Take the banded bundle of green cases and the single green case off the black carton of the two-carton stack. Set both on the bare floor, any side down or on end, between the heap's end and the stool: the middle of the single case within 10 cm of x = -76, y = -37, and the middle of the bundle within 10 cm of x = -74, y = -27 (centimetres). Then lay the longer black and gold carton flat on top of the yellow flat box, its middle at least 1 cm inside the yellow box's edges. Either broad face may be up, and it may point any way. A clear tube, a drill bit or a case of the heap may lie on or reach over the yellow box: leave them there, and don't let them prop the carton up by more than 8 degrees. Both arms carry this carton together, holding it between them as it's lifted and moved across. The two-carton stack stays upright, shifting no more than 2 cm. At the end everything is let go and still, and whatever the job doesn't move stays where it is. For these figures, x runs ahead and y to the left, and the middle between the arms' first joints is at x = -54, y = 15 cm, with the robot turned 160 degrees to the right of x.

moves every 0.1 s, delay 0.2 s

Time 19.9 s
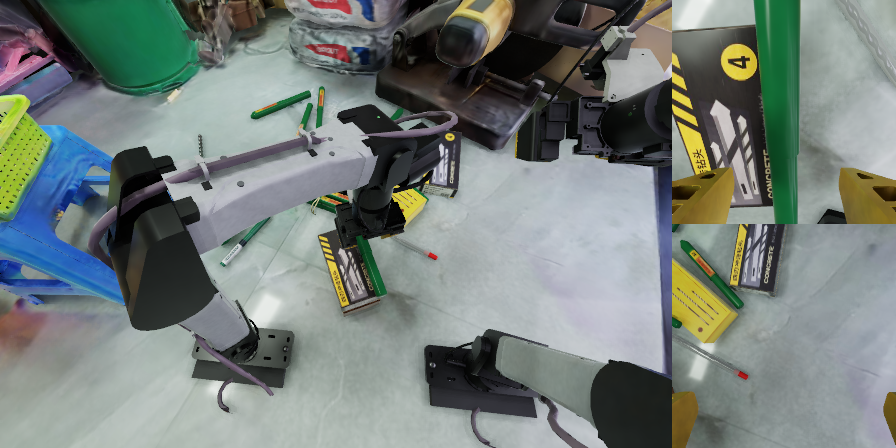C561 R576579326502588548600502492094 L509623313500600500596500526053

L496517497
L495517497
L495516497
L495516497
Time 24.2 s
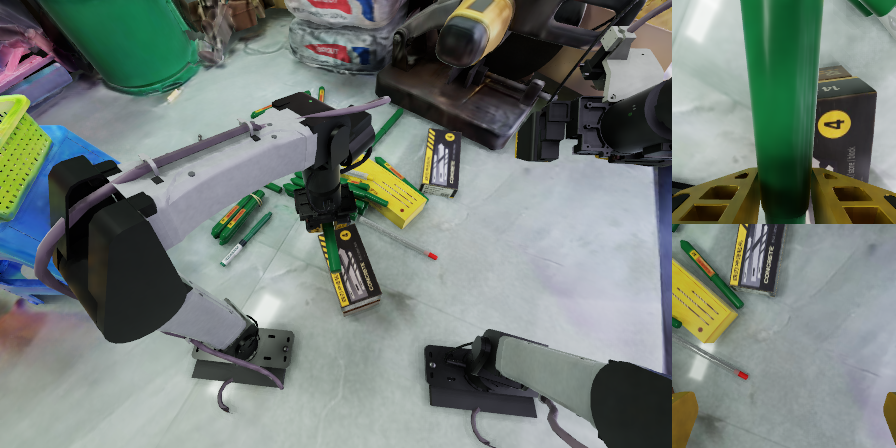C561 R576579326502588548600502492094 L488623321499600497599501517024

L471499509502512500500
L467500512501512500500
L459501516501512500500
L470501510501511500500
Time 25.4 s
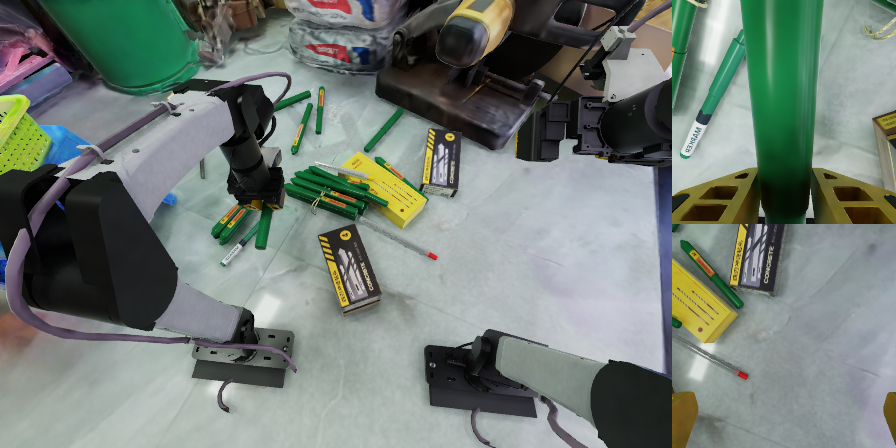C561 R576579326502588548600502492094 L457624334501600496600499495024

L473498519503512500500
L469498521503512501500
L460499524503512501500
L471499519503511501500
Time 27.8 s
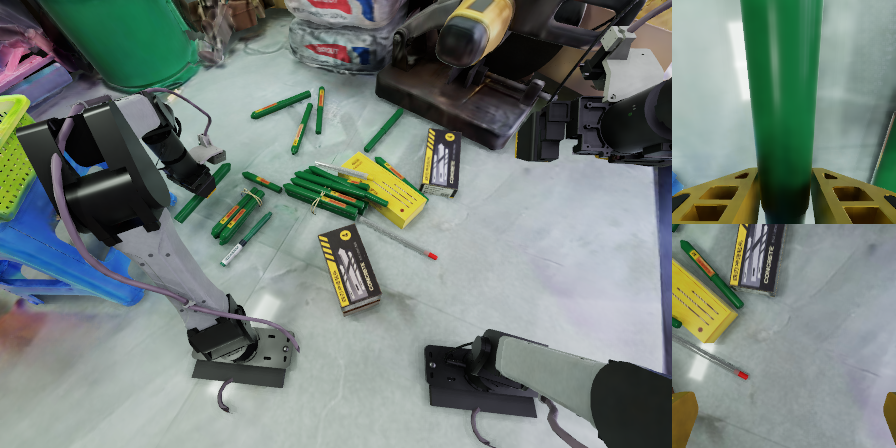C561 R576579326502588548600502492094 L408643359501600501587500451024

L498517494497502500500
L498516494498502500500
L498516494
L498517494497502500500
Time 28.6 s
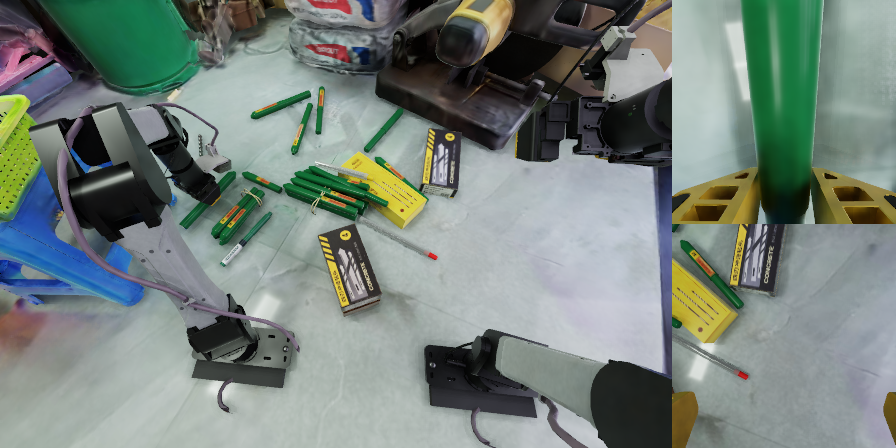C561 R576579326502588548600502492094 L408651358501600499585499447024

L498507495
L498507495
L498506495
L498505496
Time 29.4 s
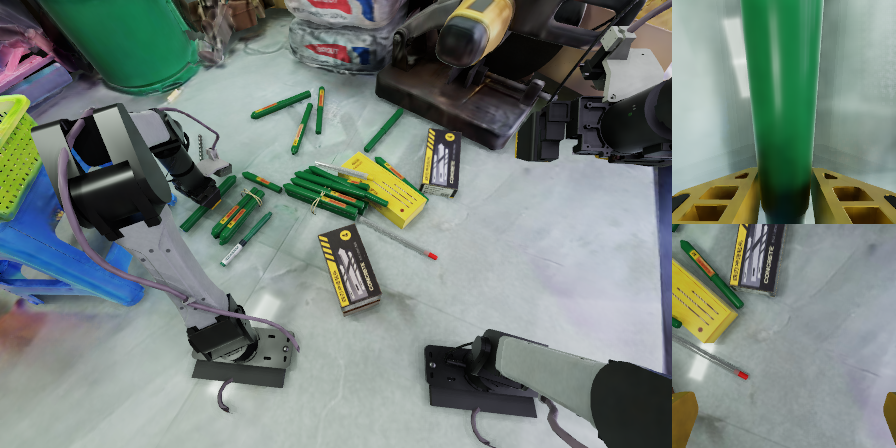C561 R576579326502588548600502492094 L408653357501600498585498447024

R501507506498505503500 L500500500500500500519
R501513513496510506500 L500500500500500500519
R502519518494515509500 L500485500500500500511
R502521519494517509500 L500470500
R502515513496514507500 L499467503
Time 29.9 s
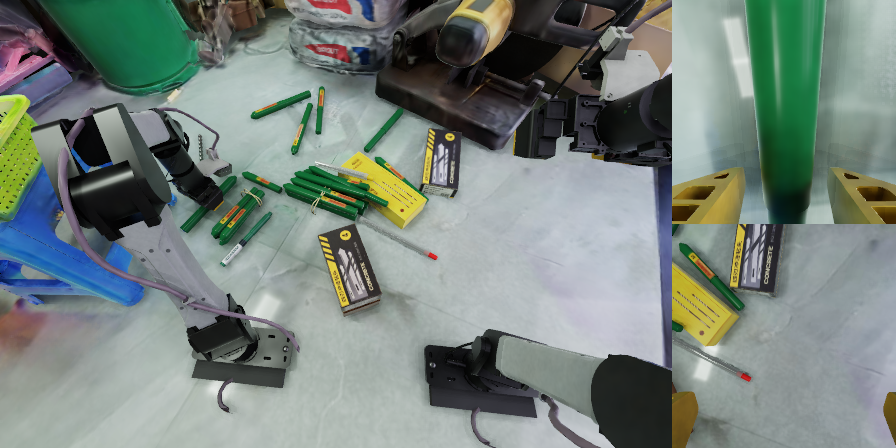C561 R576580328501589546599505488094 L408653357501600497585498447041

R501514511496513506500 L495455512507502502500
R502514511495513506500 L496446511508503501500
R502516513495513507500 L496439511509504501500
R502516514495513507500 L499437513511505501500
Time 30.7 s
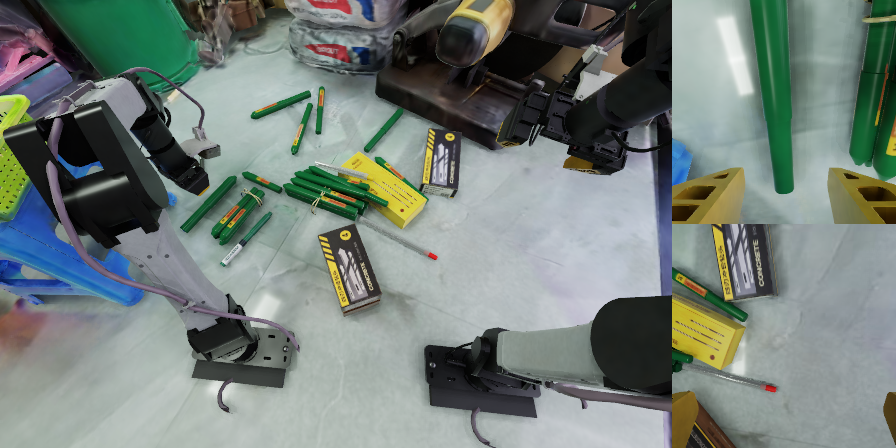C561 R577591336498594535591516463094 L408633356502600495582495443041

R501507515499512505500 L529459512512510497500
R501508515498512505500 L532459513511511496500
R500509517497512506500 L540463515513513496494
R500508518498513506500 L544470515514514495495
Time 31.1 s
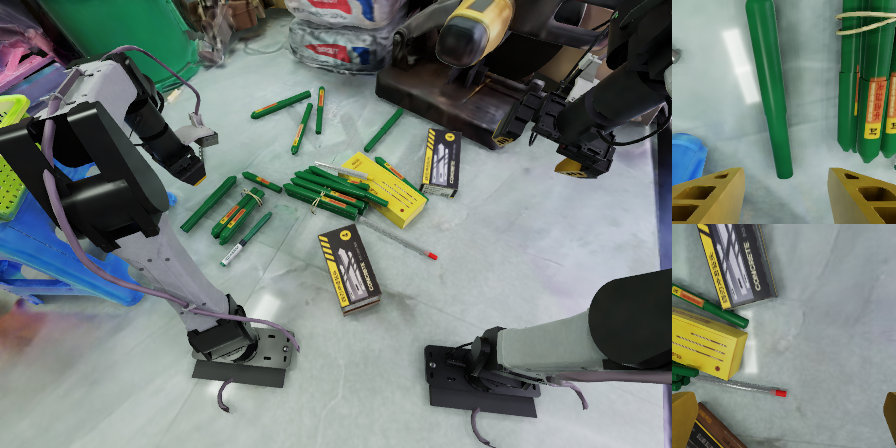C561 R578594338497595532587518454094 L410626357503600499579496439041

R500507518499513506500 L547477512513515494500
R500507518499512507500 L550485510511514494500
R500507518499512507500 L551492509510514494500
R500507518499512507500 L553494508509513493500
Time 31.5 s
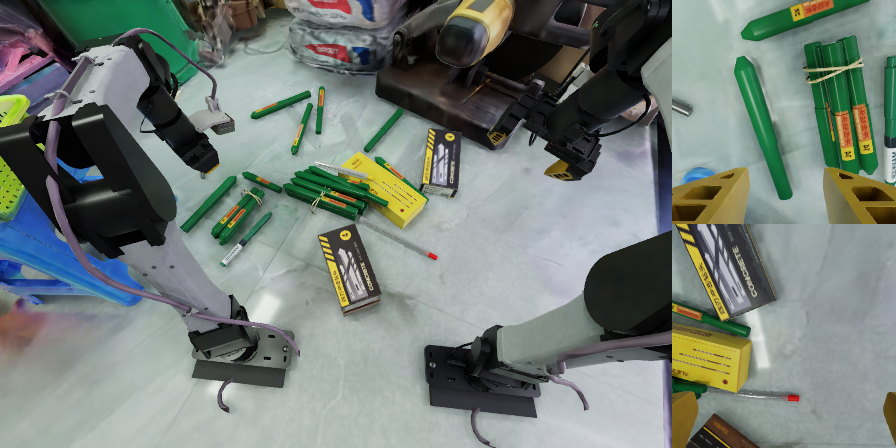C561 R578600342495596527579520442094 L423619361507599509568502427037

R500504514499510505500 L539492504507509494500
R500504514499510506500 L538491504508509494494
R500504516499511506500 L542491506509510494494
R500508517498512507500 L551492506509512494500
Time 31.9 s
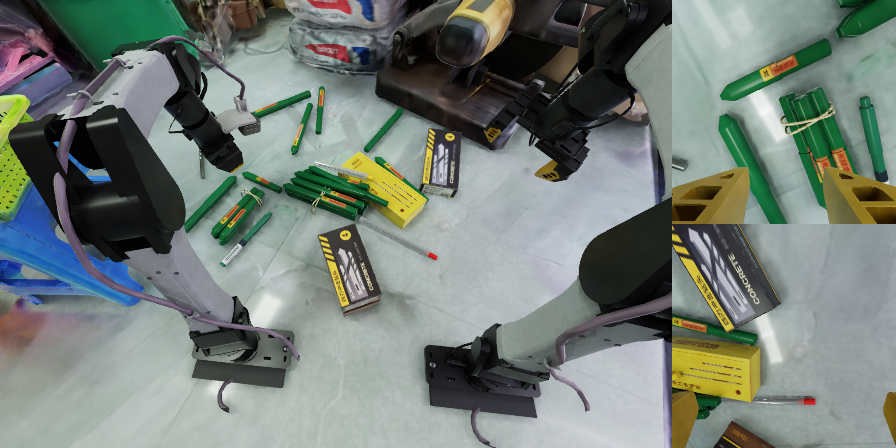C561 R579603346493597524572522434094 L435620364511599513559503420037

R501506513499509505500 L540491503507509494500
R501506512499510505500 L539491503507509494495
R501505515499511506500 L541491505508510493495
R501508518498512507500 L549492506508512493500
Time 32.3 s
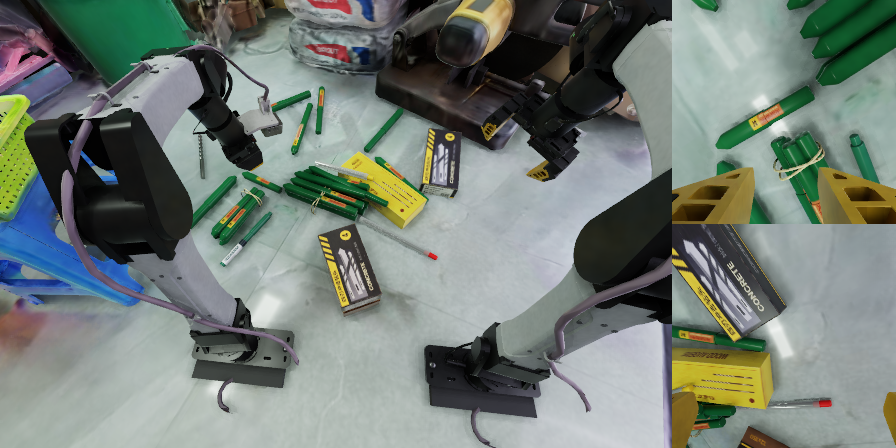C561 R578606349490597521564523426094 L447622367516597518550508414030

R501507514499509505500 L540491502506509494500
R501507513499510505500 L539491502506509494500
R502506514499511506500 L542493504507509493500
R503509517498512507500 L550494505508512493500
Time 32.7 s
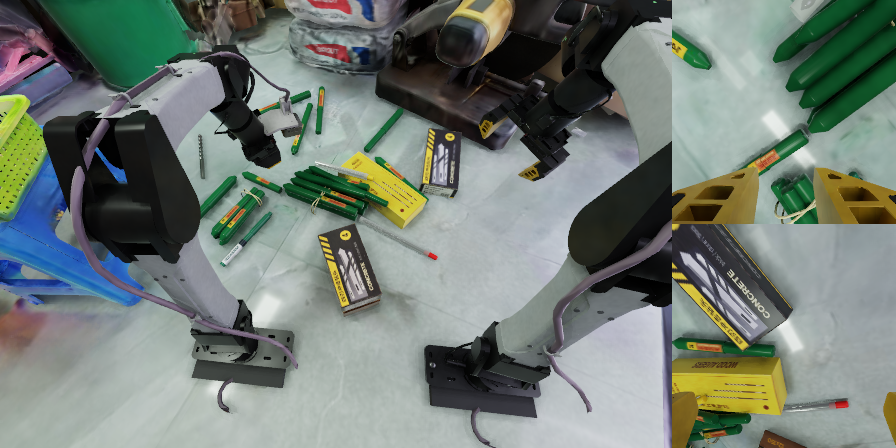C561 R578610352487597519556524420094 L458623369521595522541512409027

R503507514498510505500 L539494500505509494500
R503507513498511505500 L538495500504509494494
R503506514498511506500 L541497502505510493494
R503509516498513507500 L549499504505512493500
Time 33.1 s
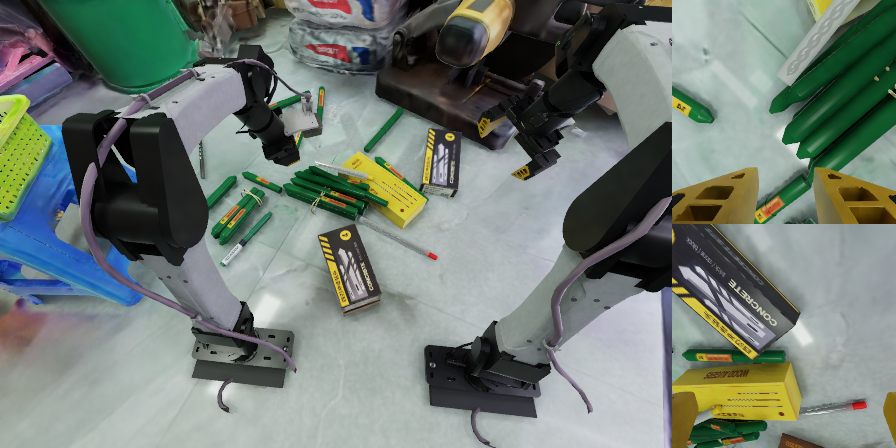C561 R578613356484597518547524415094 L469624372526593526532517407026

R503508512498510506500 L539502499502509494500
R502508511497510506500 L539505500501509494495
R503507514498511506500 L541505503503510494495
R503509515497513507500 L549506504503513494500
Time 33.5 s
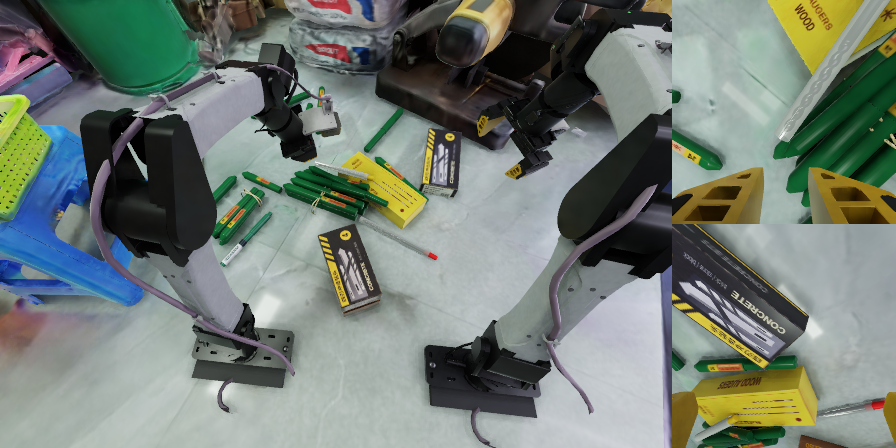C561 R579616359480597517538523410094 L480623374532590530523523406020

R503508510497510506500 L539504500501510495500
R503508510497511506500 L539501503503511495500
R503508513497511506500 L543496508506511494500
R503510515496513507500 L551495510507514493500
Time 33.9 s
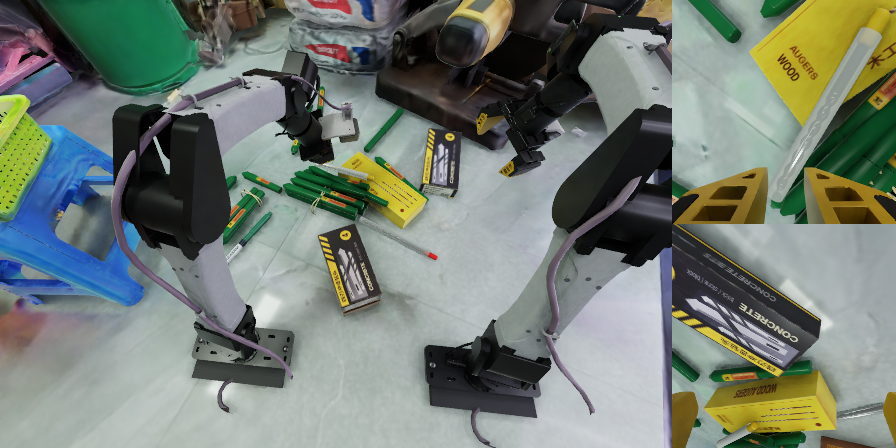C561 R579619363477596516528522407094 L491627375536589528515525404017

R503509510497510506500 L541494506505511494500
R503510510497510506500 L541494506505511494494
R503509512497511506500 L544493508506512493494
R503512514496513507500 L553494510507514493500
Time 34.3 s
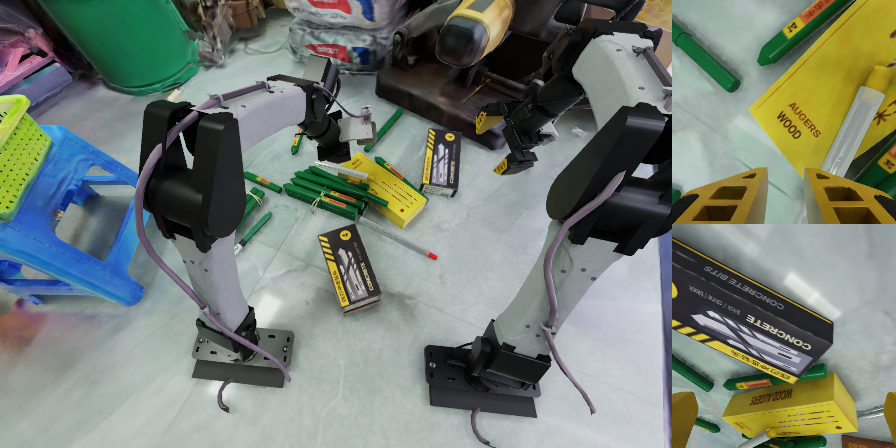C561 R579622366474595515518521404094 L502630377541586529505529405016

R502510510496510506500 L541494505505511494500
R502509510496511506500 L541494505505511494500
R503509512497511506500 L544492507506512494500
R503511514496513507500 L553493509507514493500
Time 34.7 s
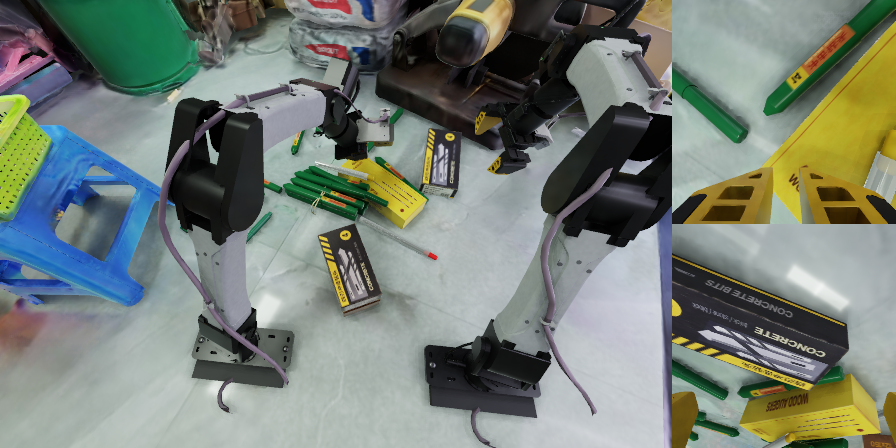C561 R579625369470594515509518402094 L513631379547583529497535406012

R503510510496510506500 L543494504505512494500
R503510510496510506500 L542495503505512494495
R503510512496511507500 L544493506506513494495
R503511513496512507500 L550493508507514493500
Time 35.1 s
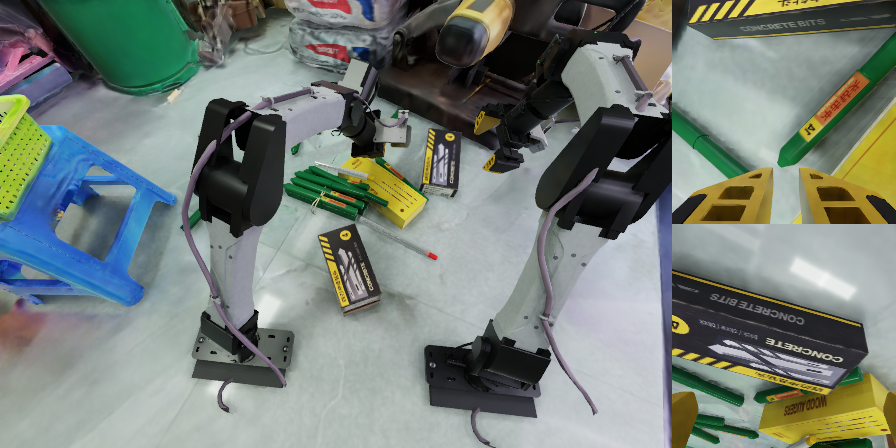C561 R580628372467593514499515401094 L524633382552580528488540409010

R503511509496510506500 L542494503505512494500
R502509508497509505500 L537494501504511494496
R502507508497509505500 L533492502504510494500
R503507508498508505500 L532491502504509494500
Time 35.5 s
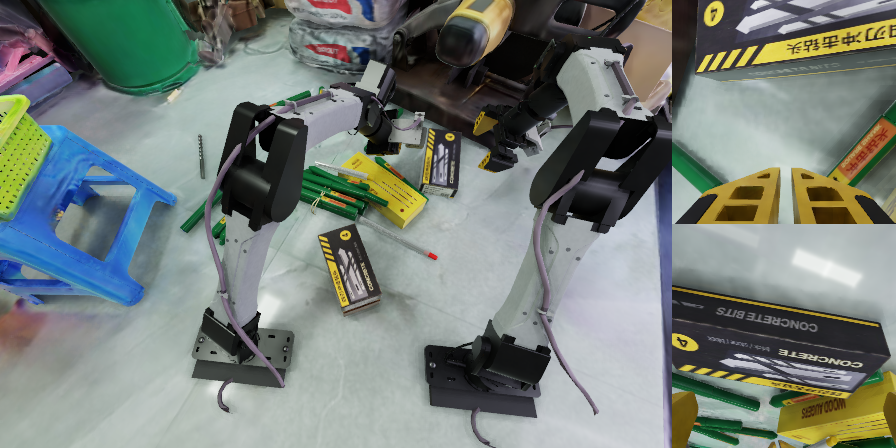C561 R580631375464592514490512401094 L534634384557578527481545413004

R503507506497507505500 L531492500503509495500
R503507505497506504500 L528492499503508495500
R502506505498506503500 L524492498502507496504
R502505505499505503500 L521493497501507496500
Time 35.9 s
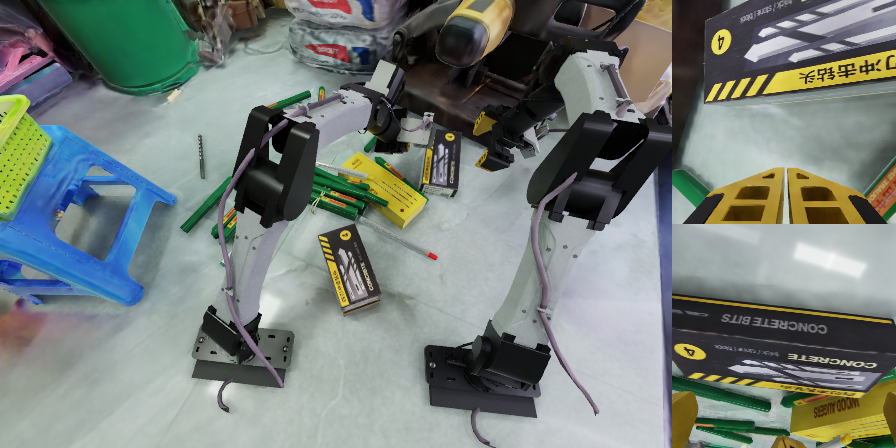C561 R580633377461591515483509402094 L541635386560575527476549416000

R502505504498505503500 L521493497501506496500
R502506504498504503500 L521494496501506496500
R503507505498504503500 L521494496501506496500
R502505503499504502500 L518493495500506496500
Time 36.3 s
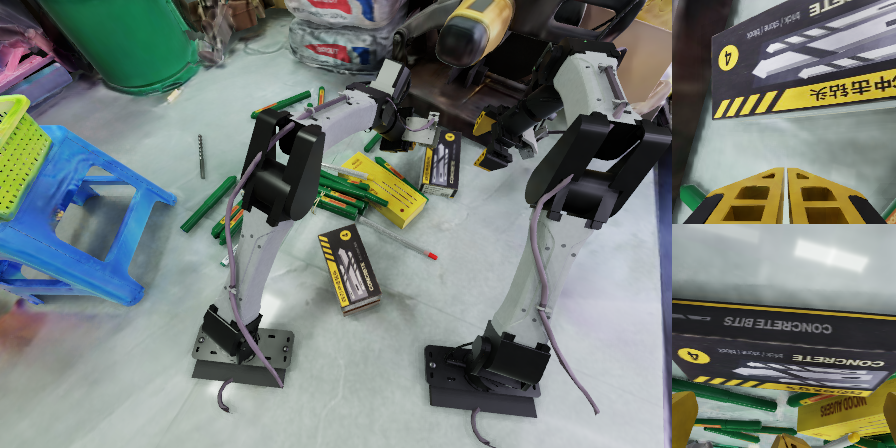C561 R580633378461591515480508402094 L545635388562574526474551418000

R503504502499503502500 L515493495500505497500
R502503500499502502500 L513492495499504497500
R502503500 L512492495499504497500
R502503500 L512493494499504497500
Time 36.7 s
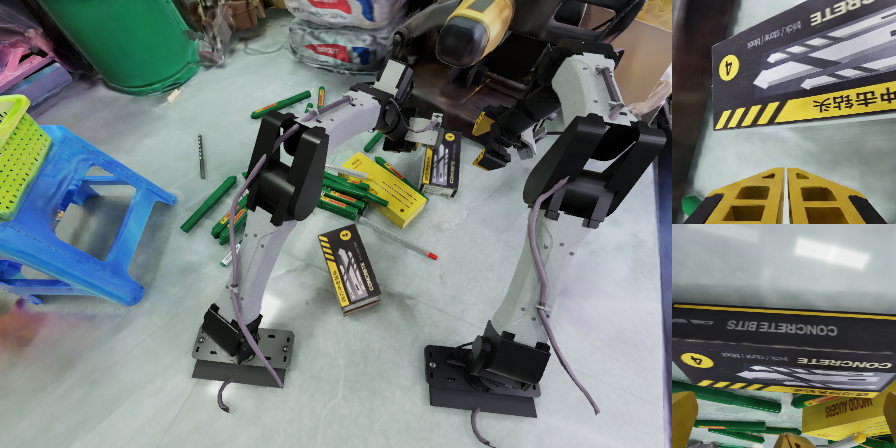C561 R580634379460590515478507403094 L547635388563573526473552419000

R502504500 L512494494499504497500
R501504500 L510495495500503497500
R500504500 L506497496
L502498499
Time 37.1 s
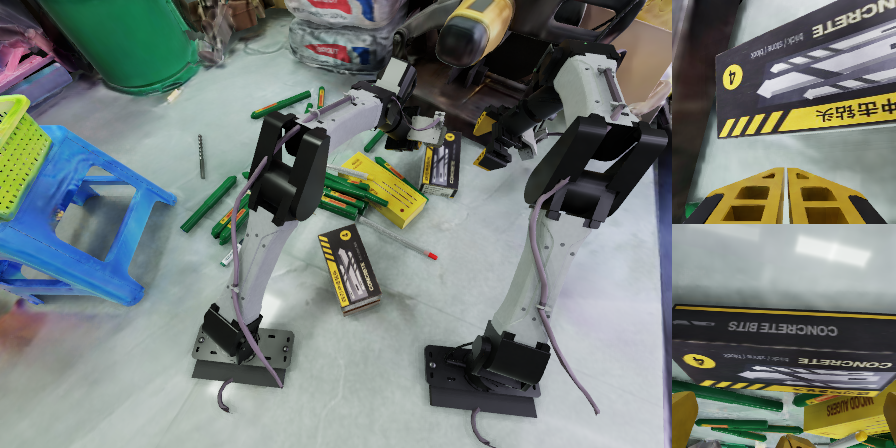C561 R581634379459590516477507403094 L548634387564573524472552419000

L500499500
hold
hold
hold
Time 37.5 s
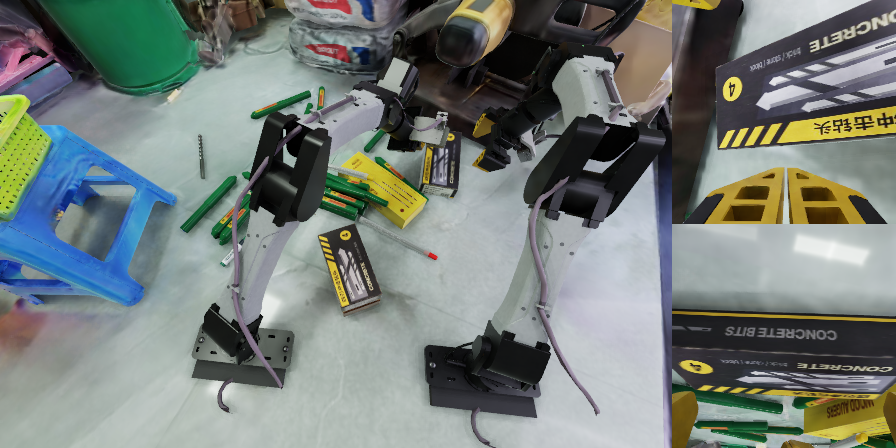C561 R581635379459590515477505403094 L550633386566572523471552420000

hold
L498501500
R501513503500501500500 L498515503
R502526505 L498526506
R501528501 L497528505
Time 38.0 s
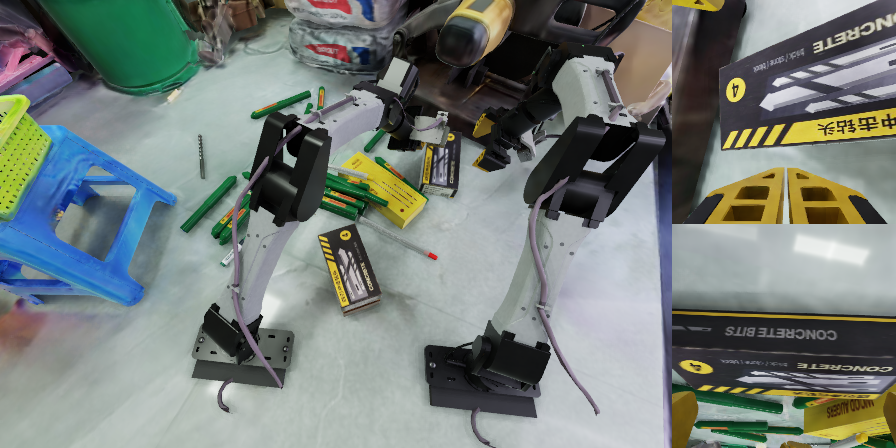C561 R581635379459590515477505403094 L550633386566571523471553420000

R498531497496501501500 L497535503496499502500
R498529498496501501500 L498534502497500502500
R498527498497501501500 L498531503498500502500
R498526497496501501500 L497528502498500502500
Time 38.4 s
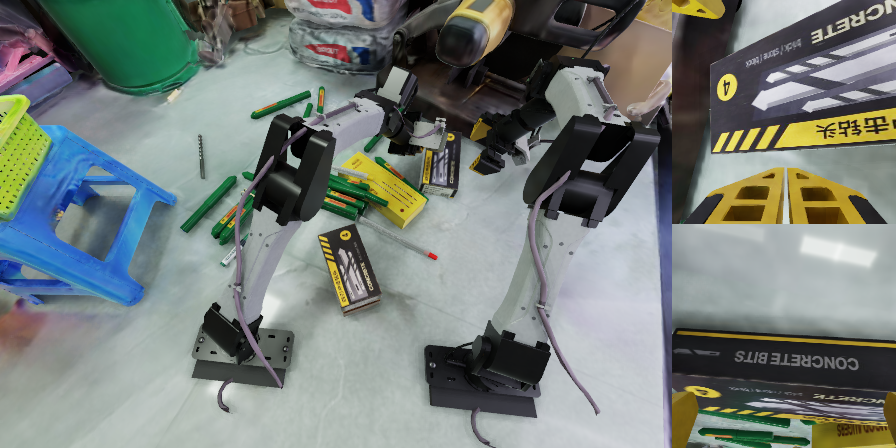C561 R582642382460590518476508403094 L551639388567570524472554421000

R497521496496501501500 L497522502
R496518496497500501500 L498520501
R495516496 L499518501
R494516496 L499518500
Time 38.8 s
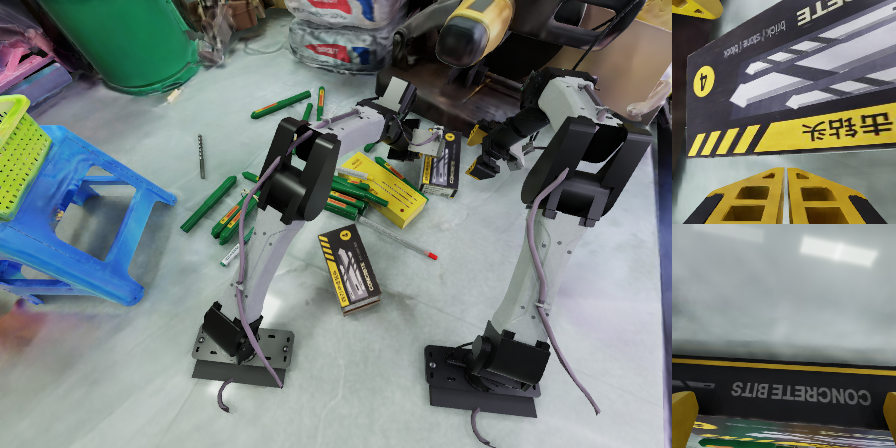C561 R582647383459590518475507404094 L552644389567571524471554421000

R493516496 L499519500
R493517496 L500520500
R493516495497500501500 L499519499
R493513495497500501500 L498517500
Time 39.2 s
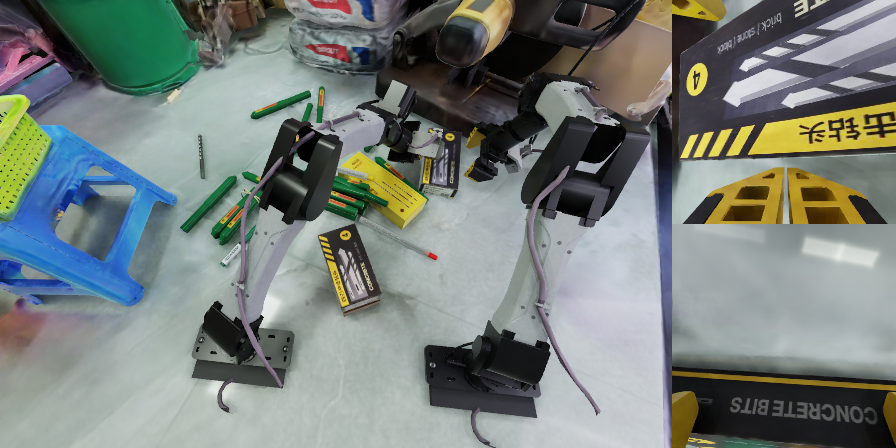C561 R582650383460590518474508404094 L552646389567570524472554421000

R493511495497499500500 L498513499
R494508496 L498511499
R494508496 L498511499
R494508496 L498511499
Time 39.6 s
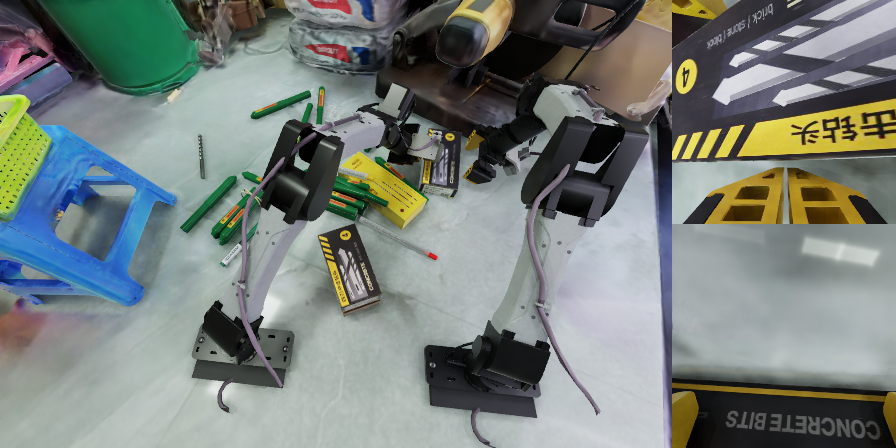C561 R582652383460590518474507404094 L552648389567571524471554421000

R494508496 L498511499
R494507496 L498511499
R496505497 L498508500
R499503498 L499504501
hold
L499498501
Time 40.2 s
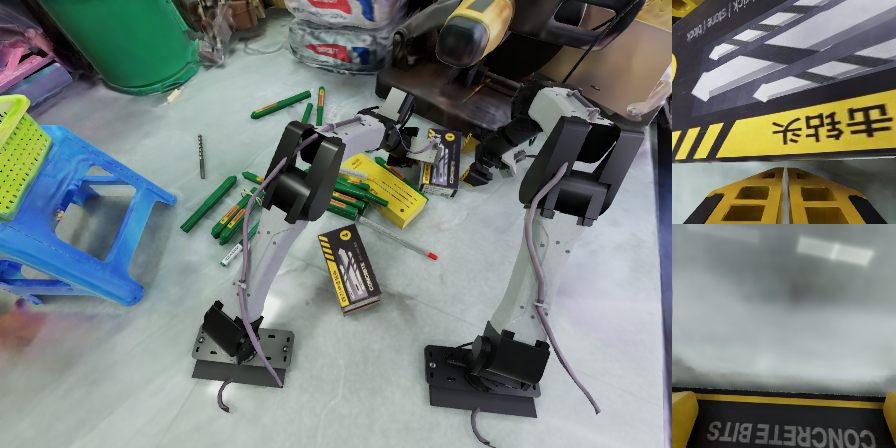C561 R580653382459590516475505403094 L552651389566572523471552420000

L500498501
L500498501
L500498501
L500498501
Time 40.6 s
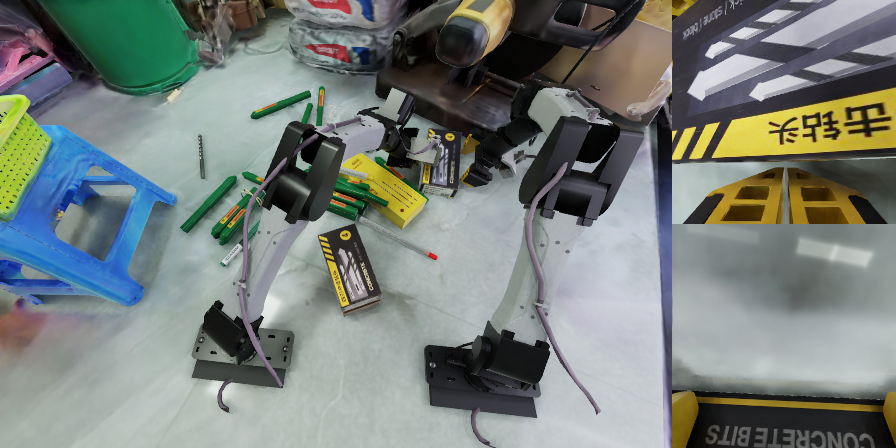C561 R580654382459590515475505403094 L552651389566572523471552420000

hold
L500498501
L500498501
L500498501
R497498502 L504497500
R493497503 L508497499
R493497503 L508497499
R494497502 L507497499
R497497502 L505497500
R499497501 L504497501
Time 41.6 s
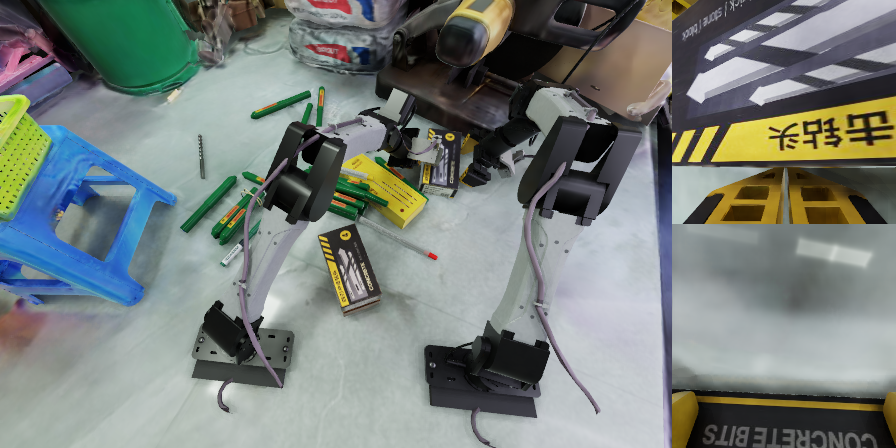C561 R579654382459590515475505403094 L552651388565572523471552419000

R499497501 L504497501
R499497501 L504497502
R499497501 L503497501
R496496501500500501500 L505497499
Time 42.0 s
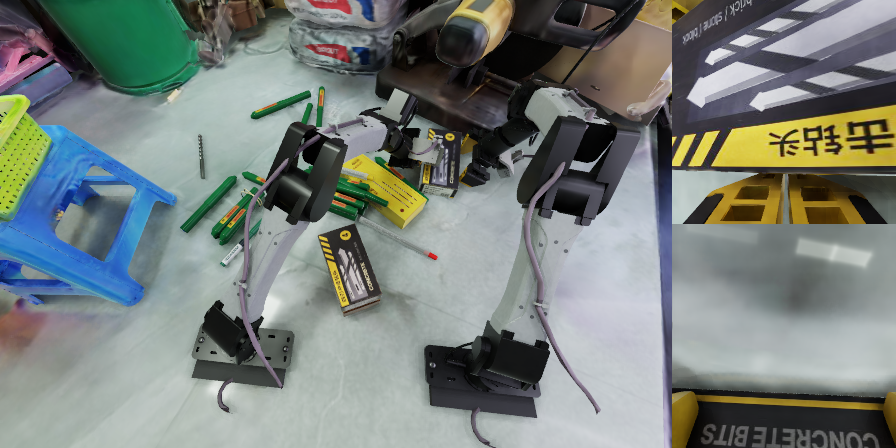C561 R579654382459590515475505403094 L553651388565572523471552419000

R494496502 L508496496500501498500
R492495503501500502500 L510495495500502498500
R491495504 L512494494500503497500
R491494503501499503500 L513494493500503497500
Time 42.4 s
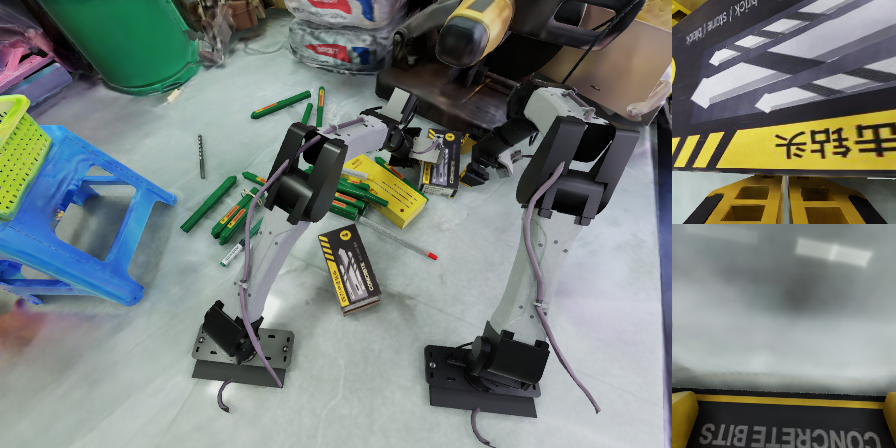C561 R578654382459590515475505403094 L553651389565572524472552419000

R492494503501499503500 L512494493500503497500
R492494503502499503500 L512494493500503497500
R492494504502499502500 L512494493500504497500
R492494503502499503500 L512494493500504497500
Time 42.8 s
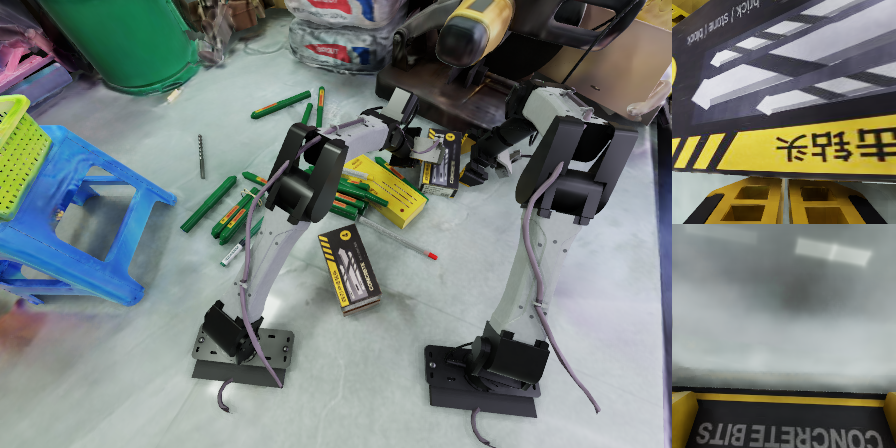C561 R577654382459590515474504403094 L553651389565572524472552419000

R492494503502499503500 L511494493500504497500
R492494503502499503500 L511494493500504497500
R492494503502499503500 L511494493500504497500
R492495502502499502500 L510494493500504497500
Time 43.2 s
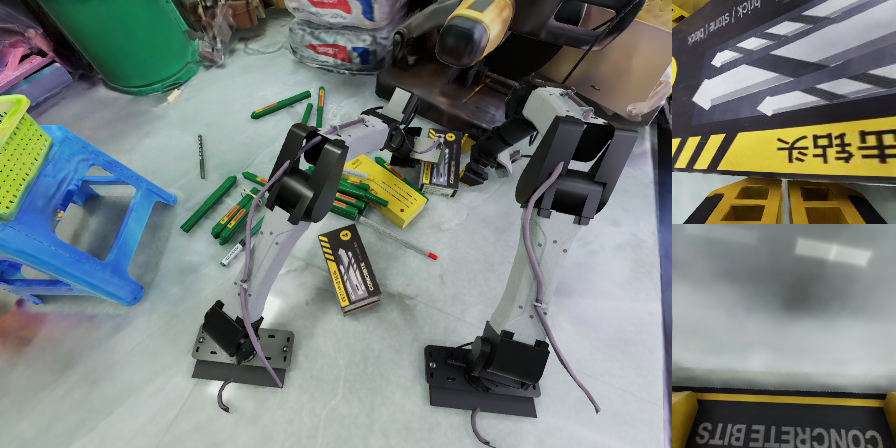C561 R577654382459590515474504403094 L554651389565572524472552419000

R492495502502499502500 L509494493500503498500
R493495502 L509495493500503498500
R493495502 L509495494500503498500
R493495502 L508495494500503498500
R493495502 L508495494500503498500
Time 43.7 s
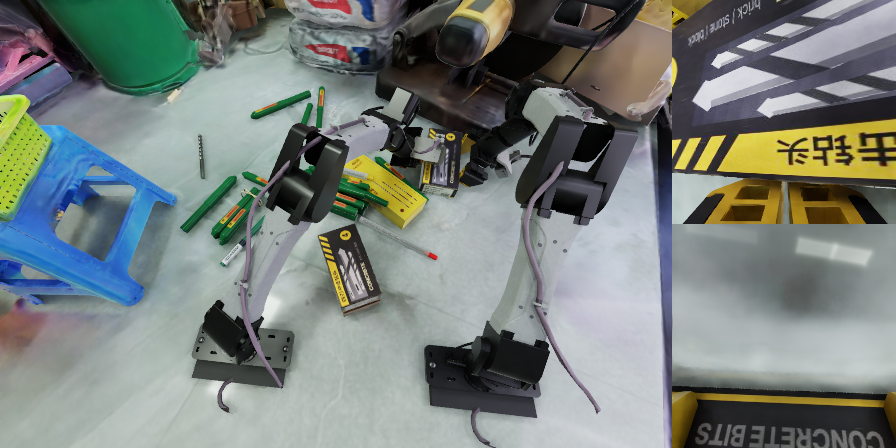C561 R577654382459590515474505404094 L554651389565572524472552419000

R494495501 L507495494500503498500
R494495502 L507495494500503498500
R494495502 L507495494500503498500
R494495502 L507495495500503498500
R495495502 L507495495500503498500
